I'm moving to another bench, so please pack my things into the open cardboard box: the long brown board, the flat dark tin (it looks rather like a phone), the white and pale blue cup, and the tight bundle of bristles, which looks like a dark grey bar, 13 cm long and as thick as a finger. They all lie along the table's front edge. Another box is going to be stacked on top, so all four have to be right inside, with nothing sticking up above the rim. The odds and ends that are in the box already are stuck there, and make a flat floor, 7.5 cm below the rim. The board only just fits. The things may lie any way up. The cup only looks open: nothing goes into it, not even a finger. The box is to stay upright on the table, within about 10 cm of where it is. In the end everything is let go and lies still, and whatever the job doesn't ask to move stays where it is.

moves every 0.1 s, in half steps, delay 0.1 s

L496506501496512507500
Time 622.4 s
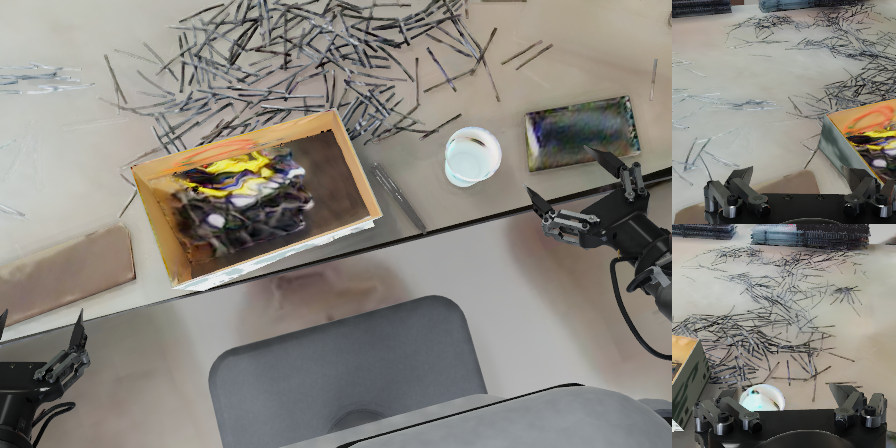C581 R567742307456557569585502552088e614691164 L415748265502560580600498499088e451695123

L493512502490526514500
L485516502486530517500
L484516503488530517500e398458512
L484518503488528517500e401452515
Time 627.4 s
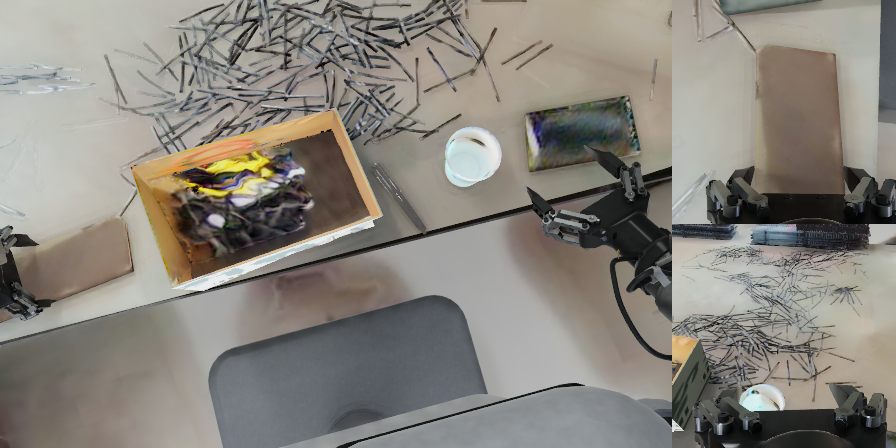C581 R567742307456557569585502552088e614691164 L396800281525596509535500406086e380650224

L497486497
L497472497
L500442500
L504420501
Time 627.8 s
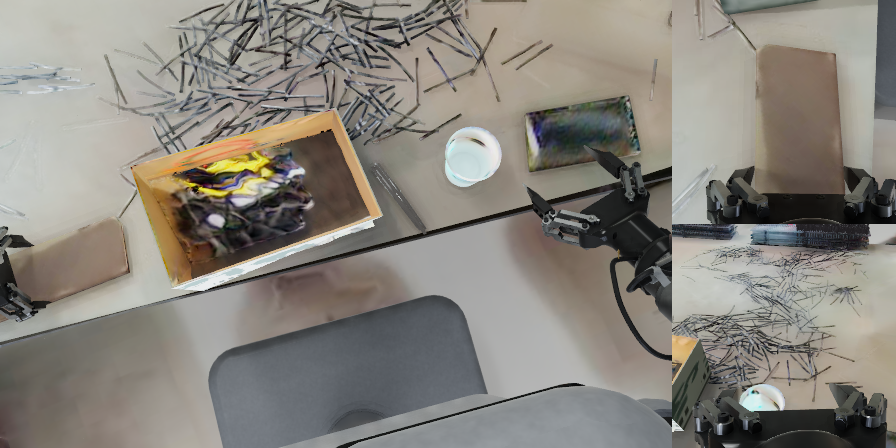C581 R567742307456557569585502552088e614691164 L395796280524597508535499406086e379648222

L505444506
L508478507
L505498497
hold
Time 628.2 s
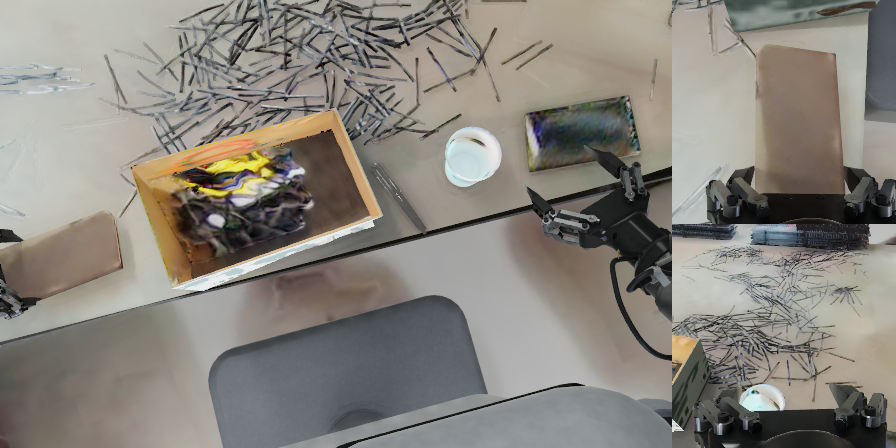C581 R567742307456557569585502552088e614691164 L395788280524597509535500406086e378643215

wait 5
L514454510
L525410520
L543398536503498499490
L554410534
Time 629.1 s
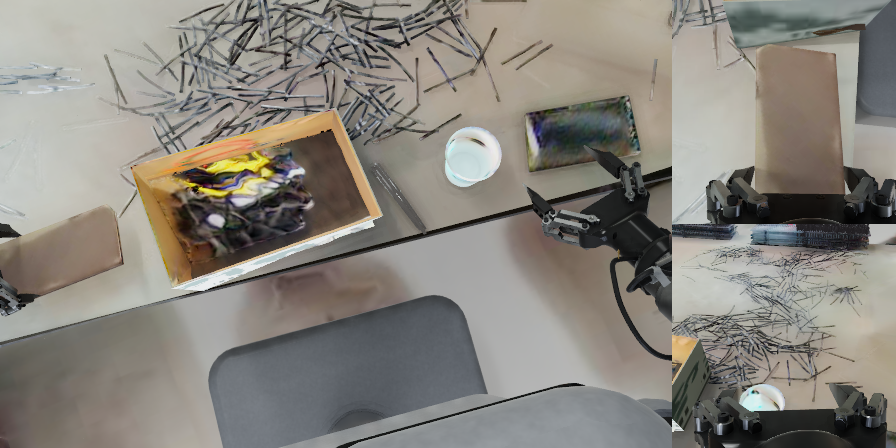C581 R567742307456557569585502552088e614691164 L399775282524597508536499407086e378640211

L566440529
L571466528503498499490
L569480521
L571488520501498498490
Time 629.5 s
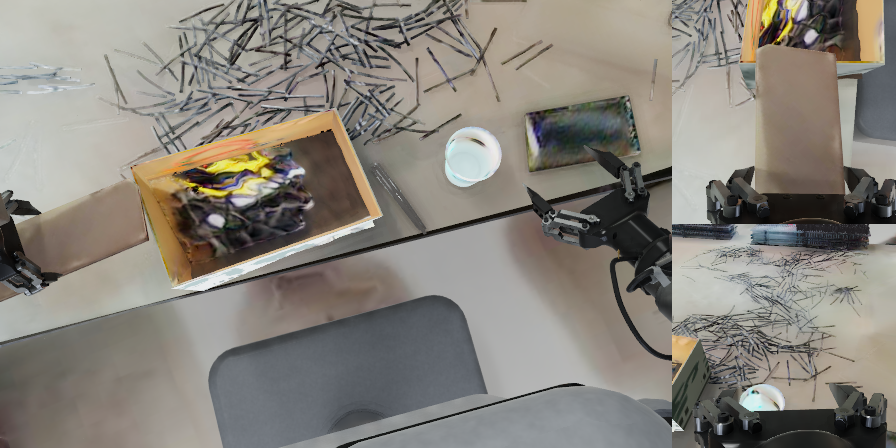C581 R567742307456557569585502552088e614691164 L412766287524597509538499407086e379637212

L573496521
L576498517500498500490
L553498512
L555498511
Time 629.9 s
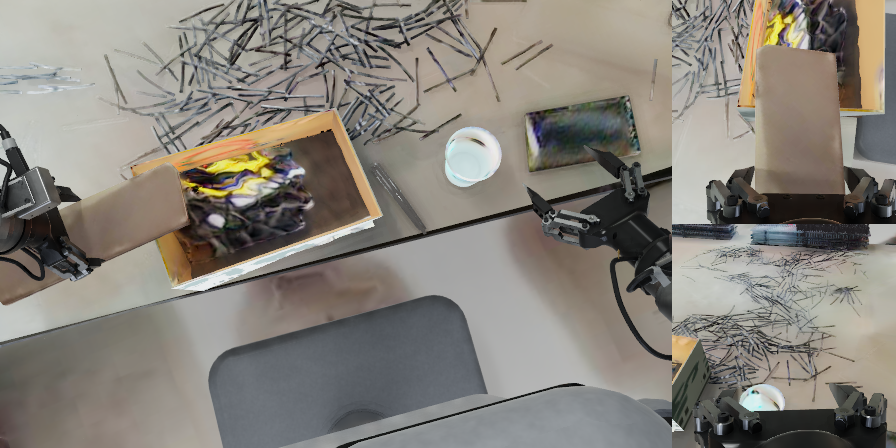C581 R567742307456557569585502552088e614691164 L425765291524596510540499408086e380636218

L562500517500498500490
L578498518500498500490
L553498512e517484545
L555498511501500498490e521480548
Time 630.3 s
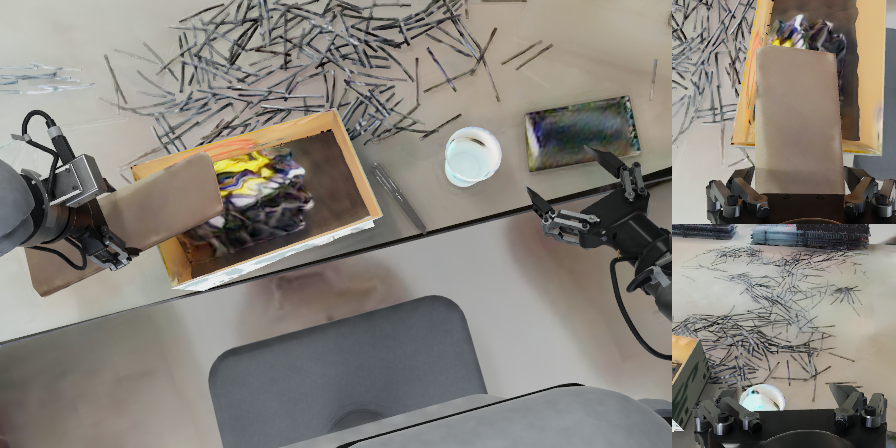C581 R567742307456557569585502552088e614691164 L436765293524597510542499409086e382636225

L558500516
L571500514500498500490
L553498510
L555498511e531478554
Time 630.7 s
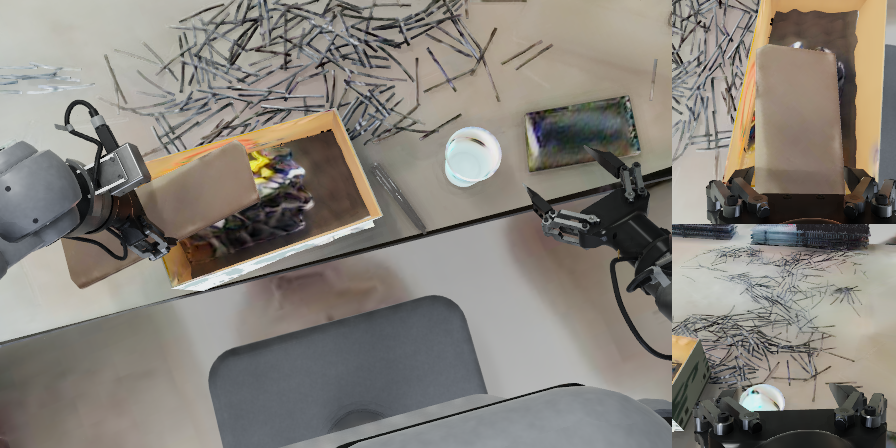C581 R567742307456557569585502552088e614691164 L449765296524596511544500410086e387633236

L562500517500498500490e544472568
L570498518499498502490
L547500510
L553500510e539484550
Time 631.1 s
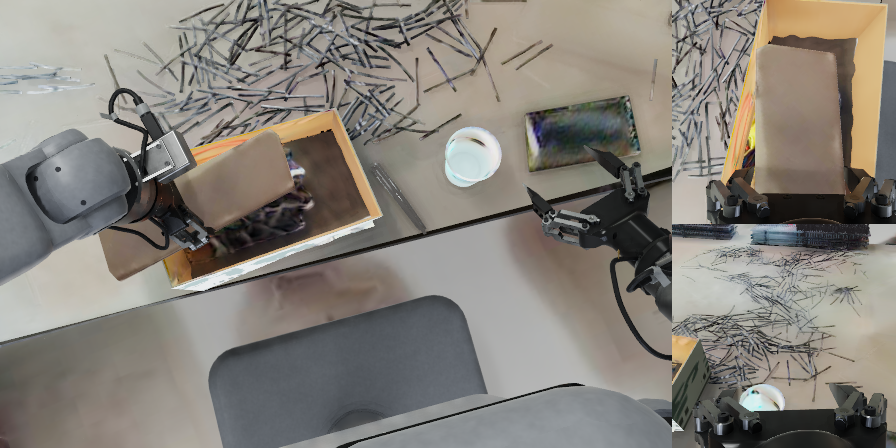C581 R567742307456557569585502552088e614691164 L459765299524596512546500411086e393631245

L562502515500498500490e553478560
L571500520
L541500515
L534520513500498500490e545492543
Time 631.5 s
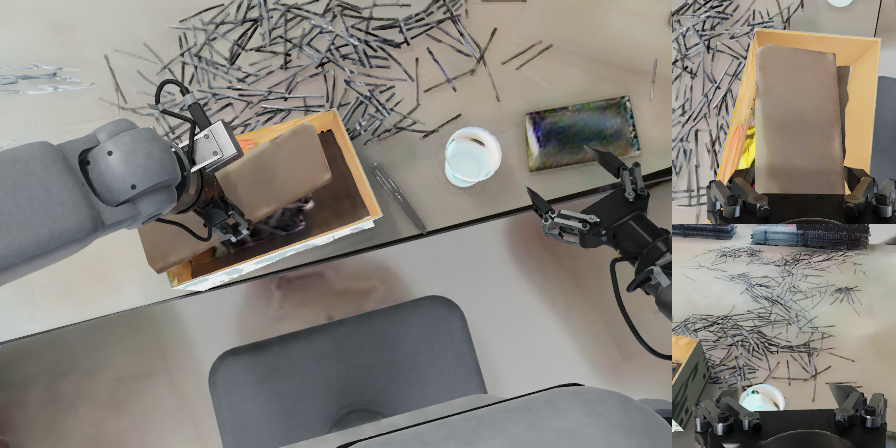C581 R567742307456557569585502552088e614691164 L472765302524596512546499411086e402629256

L538540514e558500558
L525558506
L508570500
L499550497
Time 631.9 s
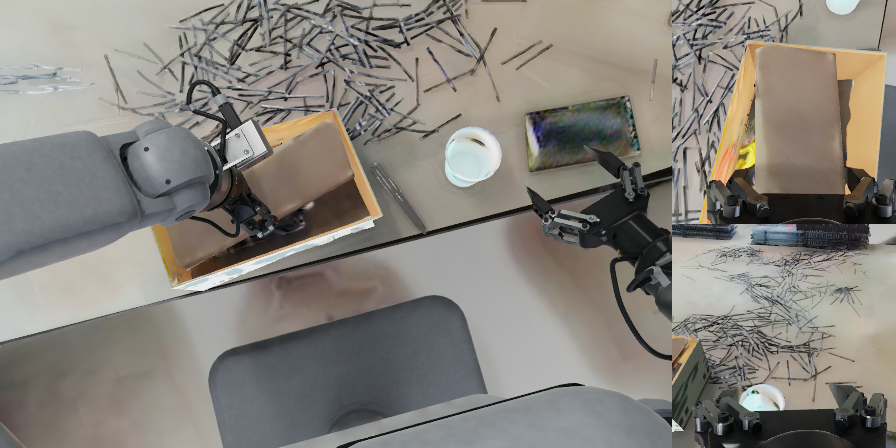C581 R567742307456557569585502552088e614691164 L477775303524596512548499412086e409632264

L503542497494500498490e527516527
L506544500493500496490e529516528
L501546498492500498490
L500528500
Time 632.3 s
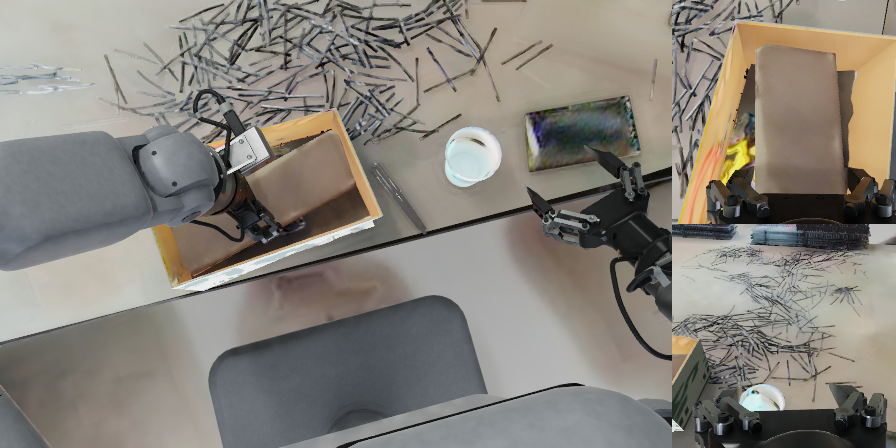C581 R567742307456557569585502552088e614691164 L478783302526596508548494412086e413636269

L504522501
L506522500496500499490
L505522497
L501518503498500499490
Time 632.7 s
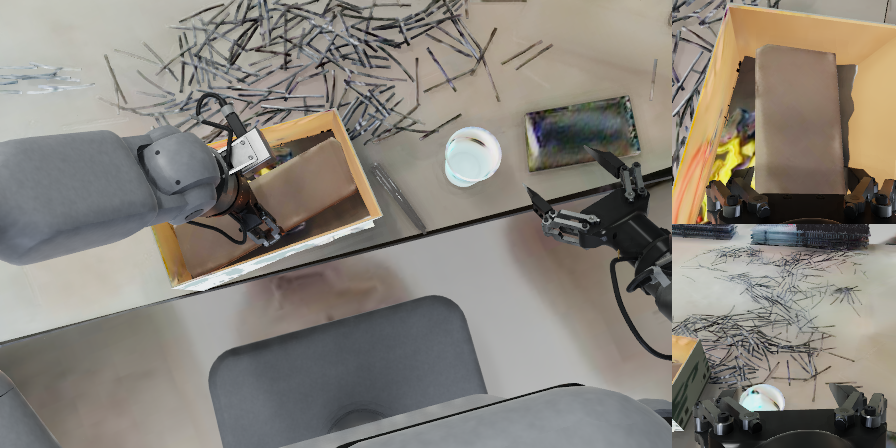C581 R567742307456557569585502552088e614691164 L478787302527596506548492412086e414640270

L504516501
L504516501499500497490
L504514501
L500514500496500499490
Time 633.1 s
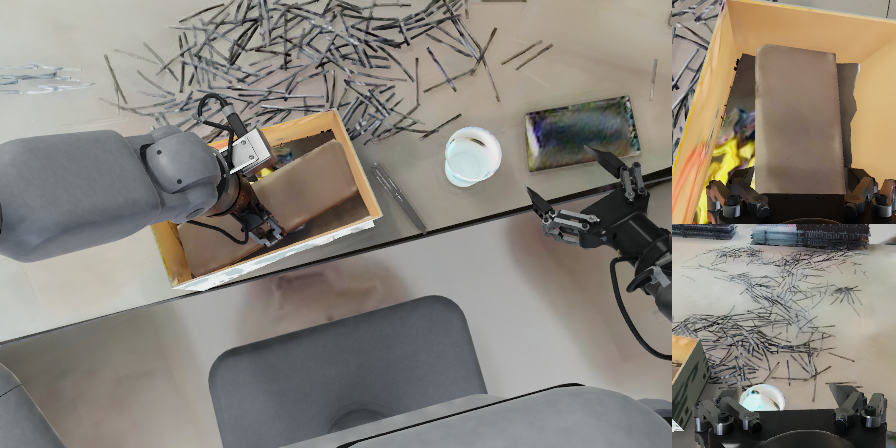C581 R567742307456557569585502552088e614691164 L479790302528596505547490413086e414642271

L502512501
L501508504
L501504503
hold
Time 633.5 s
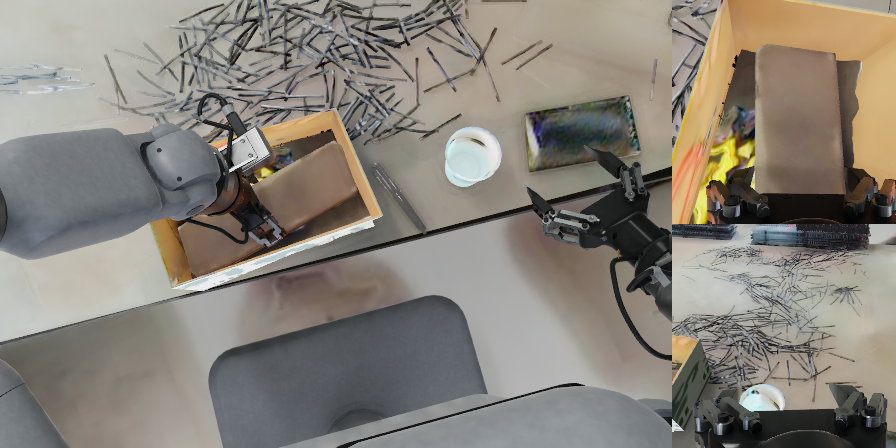C581 R567742307456557569585502552088e614691164 L479791302528596503547489413086e415644272

hold
L502502501500500500514
hold
hold
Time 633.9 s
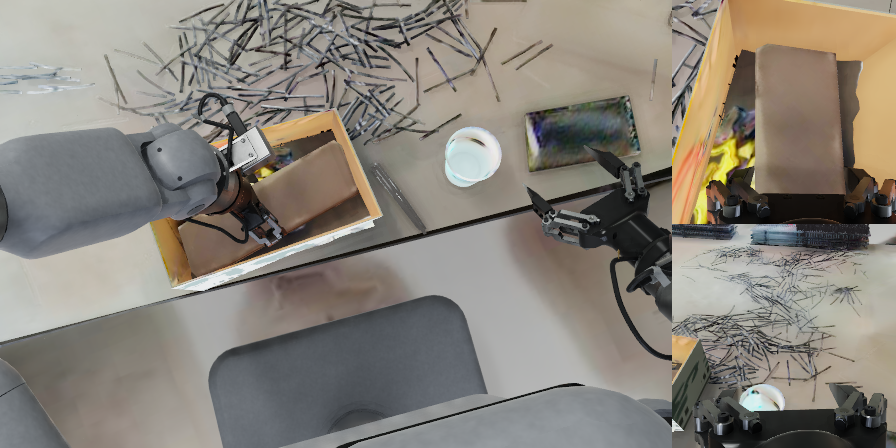C581 R567742307456557569585502552088e614691164 L479791302528596503547489413086e415644272

hold
hold
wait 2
L500478500
L499456502
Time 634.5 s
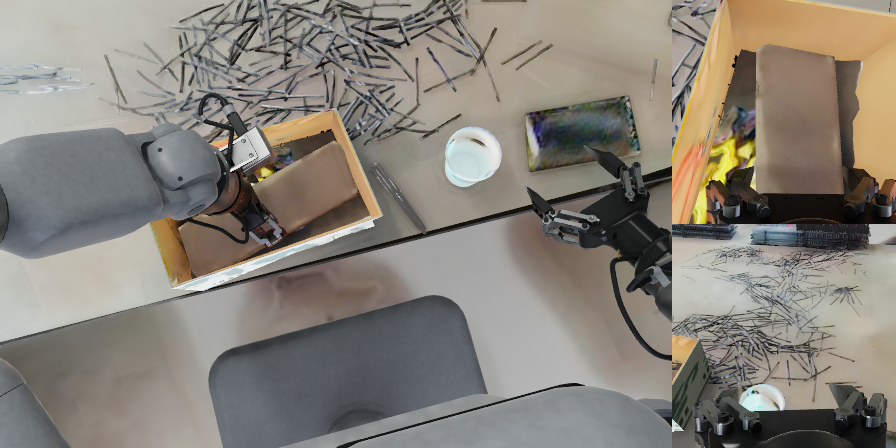C581 R567742307456557569585502552088e614691164 L479790302528596503547489413087e415642271

L499434504
Re517482505 L497426503
Re521478507 L499430504
L491430503
